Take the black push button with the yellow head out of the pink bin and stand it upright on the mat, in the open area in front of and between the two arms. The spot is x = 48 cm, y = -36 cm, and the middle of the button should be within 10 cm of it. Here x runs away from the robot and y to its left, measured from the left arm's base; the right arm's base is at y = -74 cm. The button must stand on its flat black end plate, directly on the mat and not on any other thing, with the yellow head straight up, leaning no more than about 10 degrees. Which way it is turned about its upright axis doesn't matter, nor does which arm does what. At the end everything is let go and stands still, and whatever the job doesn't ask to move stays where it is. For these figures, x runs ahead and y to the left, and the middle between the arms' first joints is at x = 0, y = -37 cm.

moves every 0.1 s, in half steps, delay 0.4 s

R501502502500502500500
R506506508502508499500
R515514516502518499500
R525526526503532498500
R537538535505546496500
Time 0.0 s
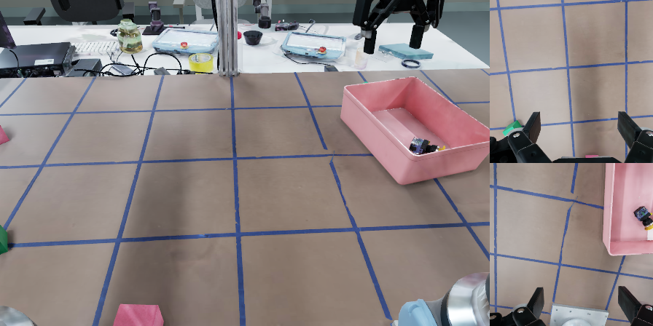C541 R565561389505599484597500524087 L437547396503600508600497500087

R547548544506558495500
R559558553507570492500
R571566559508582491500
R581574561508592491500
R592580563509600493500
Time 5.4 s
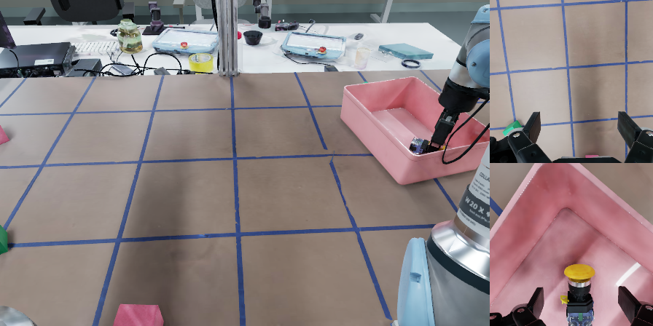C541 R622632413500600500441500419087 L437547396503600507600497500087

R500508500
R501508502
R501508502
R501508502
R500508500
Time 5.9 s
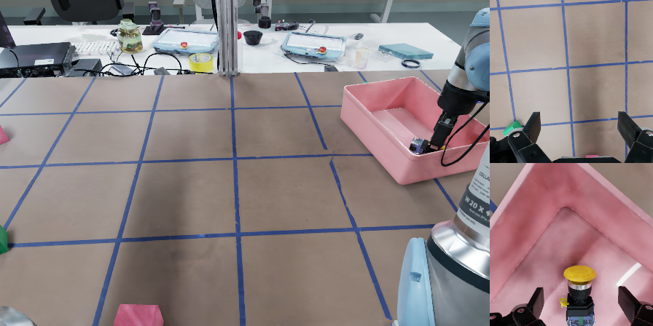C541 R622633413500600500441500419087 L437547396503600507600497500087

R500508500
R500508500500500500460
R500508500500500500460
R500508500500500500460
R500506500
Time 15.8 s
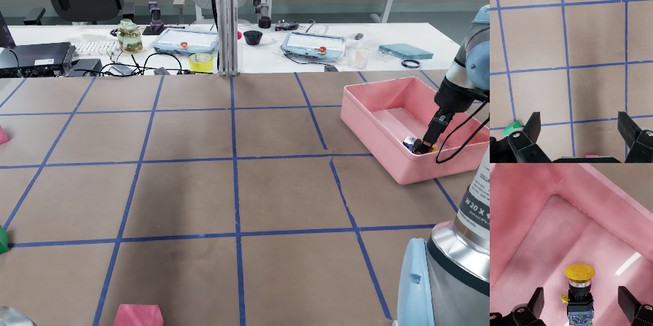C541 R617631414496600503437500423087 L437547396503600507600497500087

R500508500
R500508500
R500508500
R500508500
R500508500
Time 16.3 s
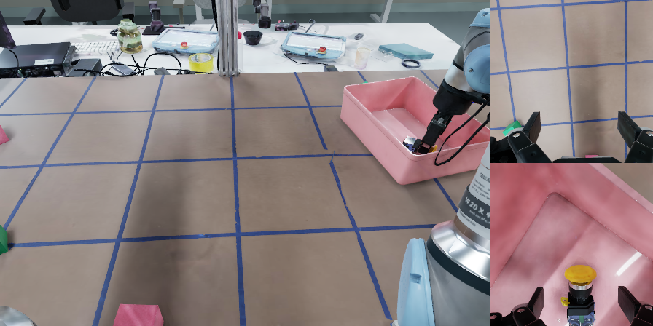C541 R617633414496600503437500423087 L437547396503600507600497500087

R500508500
R500508500500500500460
R500508500500500500460
R500508500500500500460
R500506500
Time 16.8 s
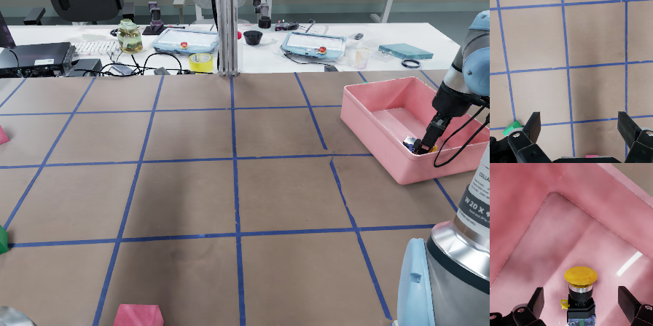C541 R617634414496600503437500423087 L437547396503600507600497500087

R500504500500500500460
R500502500500500500460
R500500500500500500460
R500500500500500500460
R500498500500500500460
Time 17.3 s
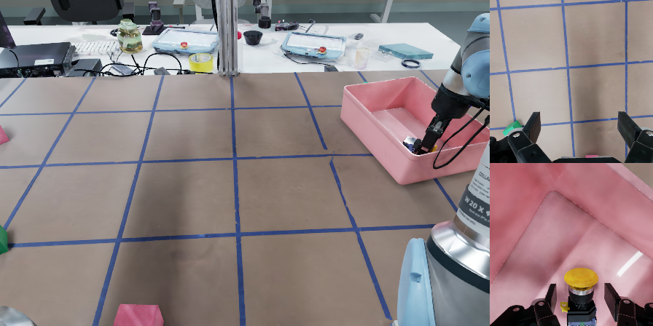C541 R617635414496600503437500423054 L437547396503600507600497500087

R500498500500500500470
R500498500500500500470
R494492502498500501470
R485470507496504505490
R468438515493508511490
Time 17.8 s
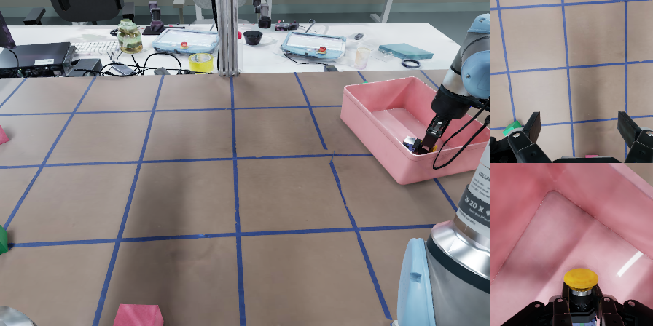C541 R617636414496600503437500423030 L437547396503600507600497500087

R449398519489512516490
R432360520486516521490
R416330512481520525490
R407310504480522526490
R405308493478522524490
R412322485482520522490
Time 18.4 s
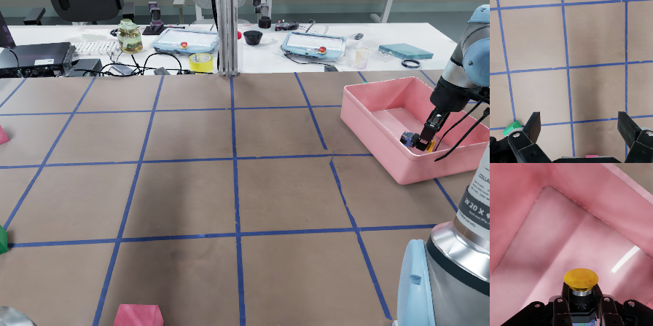C541 R614630415492600500435495424030 L437547396503600507600497500087

R431358483485516517490
R452402487490510510490
R471438492495506506490
R485466497
R492480499
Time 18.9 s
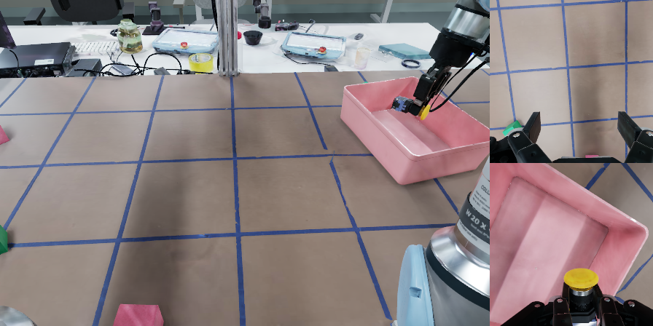C541 R600602415478597491428477434030 L437547396503600507600497500087

R496488501
R498492501
R498494501
R498494501
R500494500
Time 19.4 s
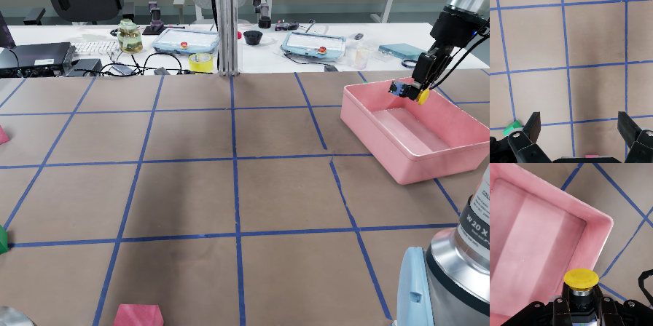C541 R596596414475596489427474437030 L437547396503600507600497500087

R501496502
hold
hold
hold
hold
R494502499498502501490
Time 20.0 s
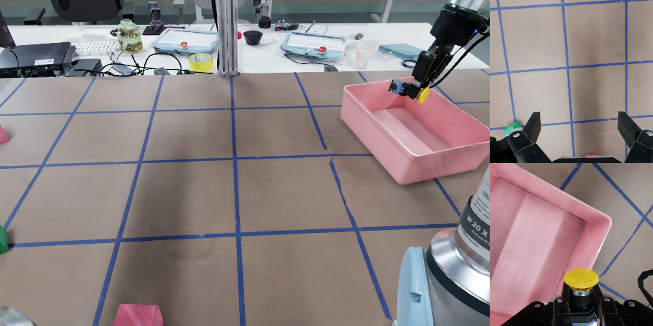C541 R596595414475596489427474436030 L437547396503600507600497500087

R474510500494506505490
R446522499486512511490
R411536496474520518490
R374550492461528525490
R339560486449536529490
R310566478438544531490
R287570471424550529490
R268570463411556526490
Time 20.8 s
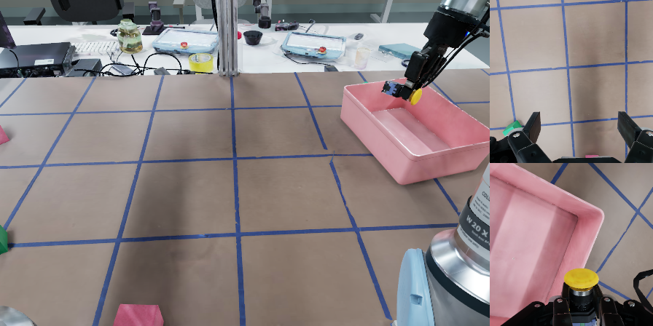C541 R589597414469594485425466443030 L437547396503600507600497500087

R256568454399558520490
R250564446390560515490
R308548455412544508490
R309544451407544501490
R313542448402542495490
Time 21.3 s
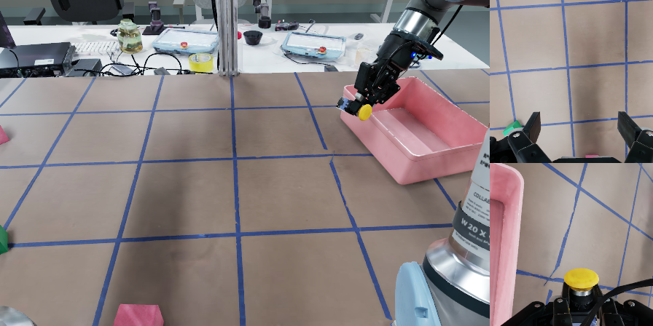C541 R562606411451580466423442474030 L437547396503600507600497500087

R302546444393544490490
R298548439385542483490
R302548438384540479490
R318548442389534475490
R337546447398530473490
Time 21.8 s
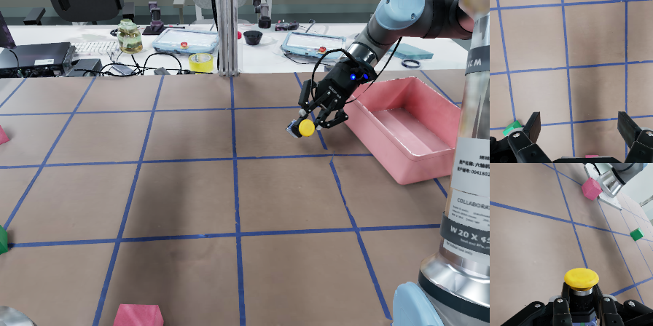C541 R531613404436555446426438526030 L437547396503600507600497500087

R362544453411524473490
R389538462426518477490
R421530470445512482490
R448522479463508488490
R470514488479504493490
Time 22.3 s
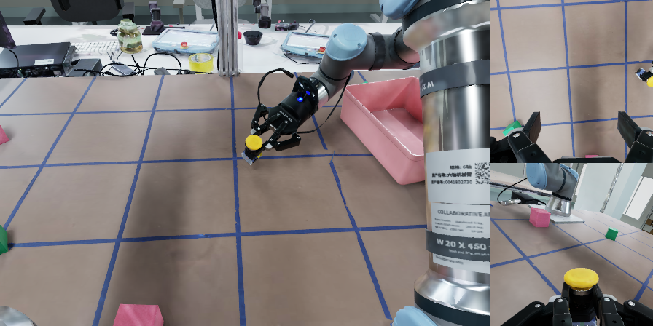C541 R502620395428528436431473567030 L437547396503600507600497500087

R484510492489502496490
R492506496
R498504497
R498504497
R499504498
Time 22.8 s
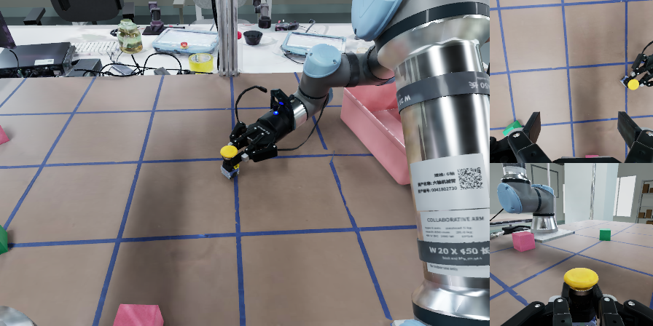C541 R491623391426516435434498575030 L437547396503600507600497500087

R499504498
R499504498
R499504498
R500504497
R500504497
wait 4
R500504497
R499504498
R500506500
R500506500
R500506500
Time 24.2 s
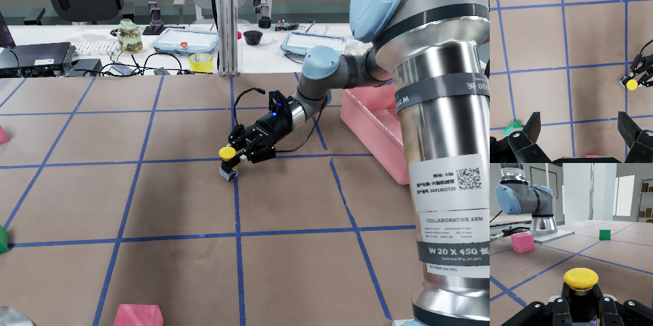C541 R490624391426516435434500575030 L437547396503600507600497500087

R500508500
R500508500
R500506500
R500504500
R500504500
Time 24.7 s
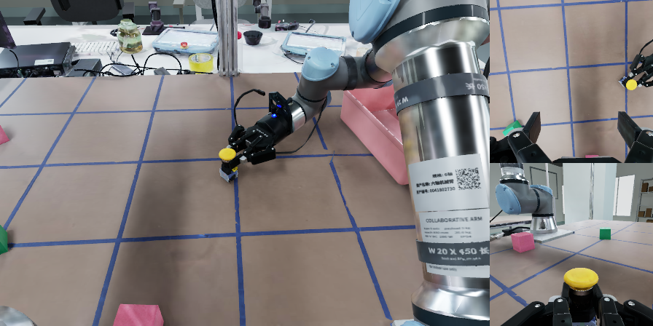C541 R490625391426516435434500575030 L437547396503600507600497500087

R500502500500500500540
R500500500500500500540
R498500501500500500540
R498498501500500500540
R498498501500500500540
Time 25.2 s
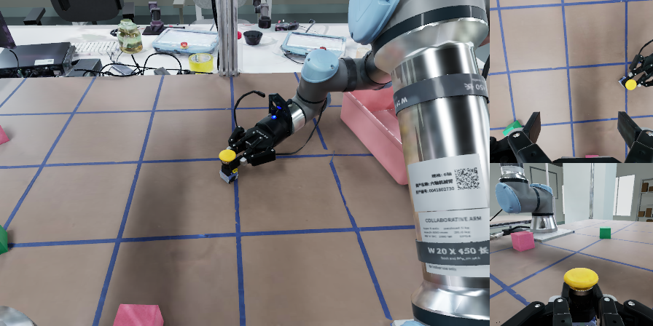C541 R490626391426516435434500575030 L437547396503600507600497500087

R498498501500500500538
R501498502500500500522
R501498502500500500518
R500498503500500500516
R500498503500500500506
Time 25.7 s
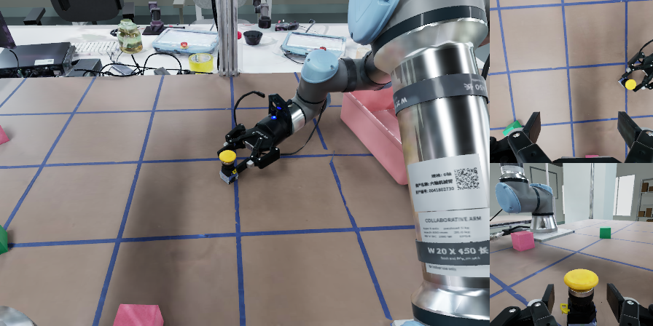C541 R490626391426516435434501575070 L437547396503600507600497500087

hold
hold
R514476515
R544422544
R576370568
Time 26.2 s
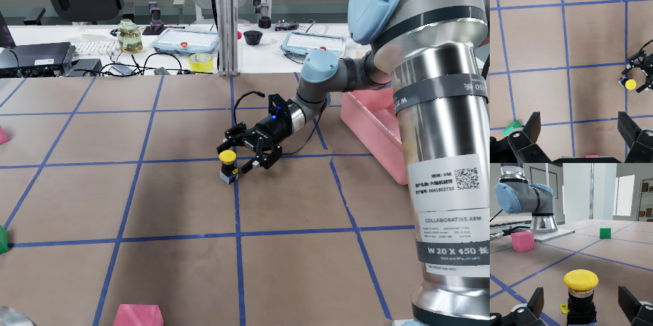C541 R490626391426516435434501575087 L437547396503600507600497500087

R585352573
R568376558
R547414537
R526450520
R515474509
R506486505
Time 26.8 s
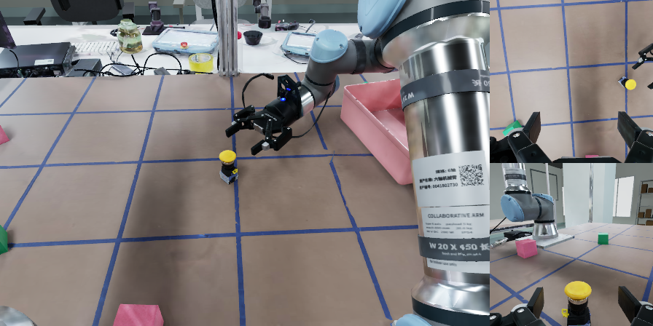C541 R497615397426515435434501575087 L437547396503600507600497500087

R504492502
R501496502
hold
hold
hold
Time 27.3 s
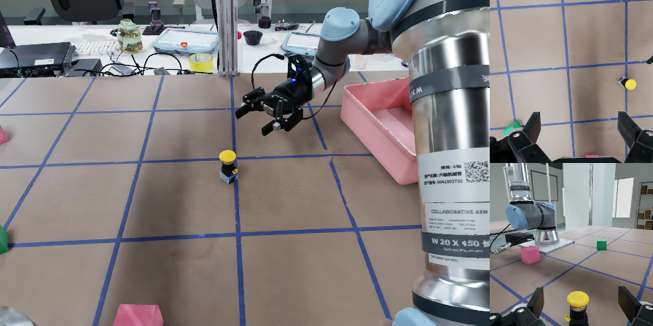C541 R501606401426516435434501575087 L437547396503600507600497500087

hold
hold
hold
hold
hold
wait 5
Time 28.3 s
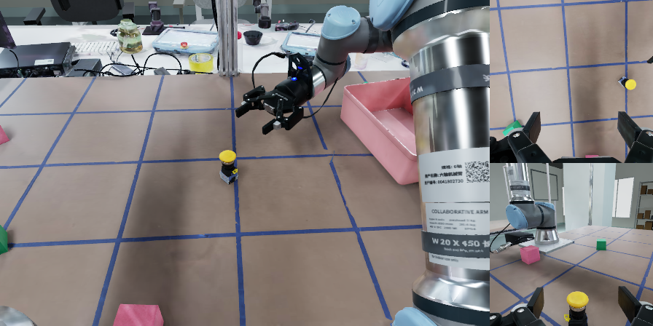C541 R501606401426516435434501575087 L437547396503600507600497500087

hold
hold
hold
hold
hold
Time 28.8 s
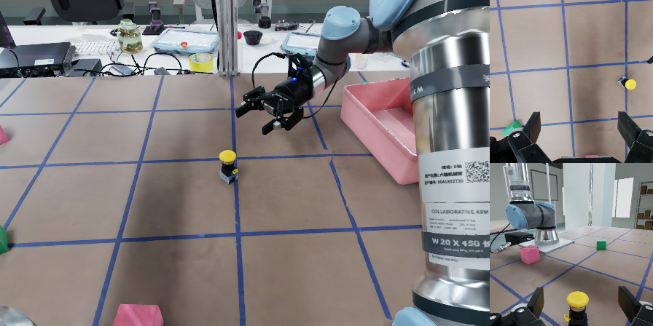C541 R501606401426516435434501575087 L437547396503600507600497500087

done
